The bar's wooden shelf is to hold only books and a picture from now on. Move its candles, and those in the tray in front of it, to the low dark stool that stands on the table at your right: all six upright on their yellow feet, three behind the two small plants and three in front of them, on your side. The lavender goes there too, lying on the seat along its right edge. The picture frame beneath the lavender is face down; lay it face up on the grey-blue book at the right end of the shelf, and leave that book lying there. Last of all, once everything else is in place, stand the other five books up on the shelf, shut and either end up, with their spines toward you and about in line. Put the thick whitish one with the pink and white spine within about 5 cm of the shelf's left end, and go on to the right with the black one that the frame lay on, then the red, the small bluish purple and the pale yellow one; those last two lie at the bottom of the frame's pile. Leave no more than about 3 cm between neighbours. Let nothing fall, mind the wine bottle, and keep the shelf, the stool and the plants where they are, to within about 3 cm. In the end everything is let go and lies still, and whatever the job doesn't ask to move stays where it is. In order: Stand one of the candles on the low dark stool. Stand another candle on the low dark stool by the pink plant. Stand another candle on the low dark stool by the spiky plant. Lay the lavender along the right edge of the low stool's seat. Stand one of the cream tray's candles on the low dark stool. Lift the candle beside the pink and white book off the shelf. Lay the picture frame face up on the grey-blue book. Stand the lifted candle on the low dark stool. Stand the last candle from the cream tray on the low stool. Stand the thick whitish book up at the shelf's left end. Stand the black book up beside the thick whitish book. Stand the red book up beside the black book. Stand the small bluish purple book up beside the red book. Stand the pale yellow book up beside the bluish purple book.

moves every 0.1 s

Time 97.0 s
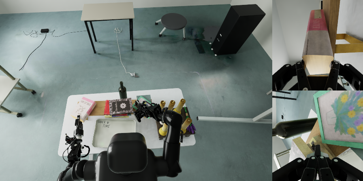C558 R499797395456569557538572442000e551702325 L379808377489502599505400503058e387778255

L493496504
L498495503
L500496502
L500496502
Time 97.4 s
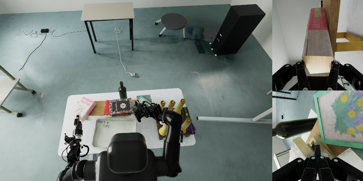C558 R499797395456569557538572442000e551702325 L378808377489502599505400503058e387778256

L500496501
L501496501
L501496501
L500496501
L500497501
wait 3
L501499500500500500490
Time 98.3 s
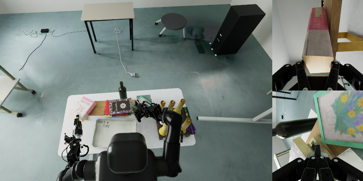C558 R499797395456569557538572442000e551702325 L378807377489502599505400502058e387778256

hold
hold
hold
L492495502497504502490
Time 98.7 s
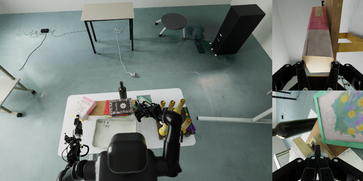C558 R499797395456569557538572442000e551702325 L378807378491502600505400503058e385777256

L486490504494507504490
L480480508490511508490
L478473510487513510490
L478468513486514513490
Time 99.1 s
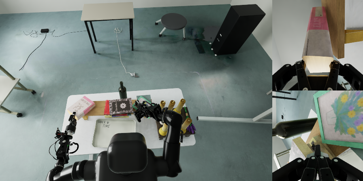C558 R499797395456569557538572442000e551702325 L372800381506518598515403517058e375765259

L480467515486513515490
L483466517487512516490
L485466518487512516490
L490467519487511517490
